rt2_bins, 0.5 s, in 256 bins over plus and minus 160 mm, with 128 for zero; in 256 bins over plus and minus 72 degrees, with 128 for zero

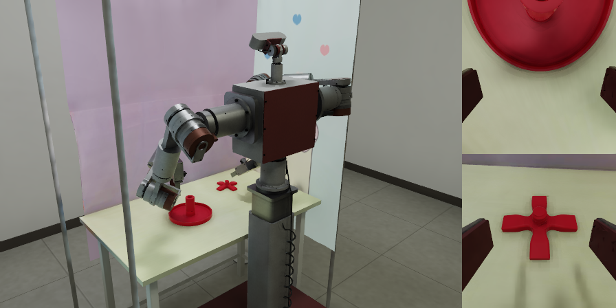R 456 -211 110, 81 7 -59, 9 -100 0, 70. L 421 199 148, 0 0 -100, -96 29 0, 83. Camera -1038 1079 935, 72 -60 -34, -64 -77 0

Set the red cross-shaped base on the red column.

0 143 131 79 128 127 128 101 128 128 128 128 128 128 2
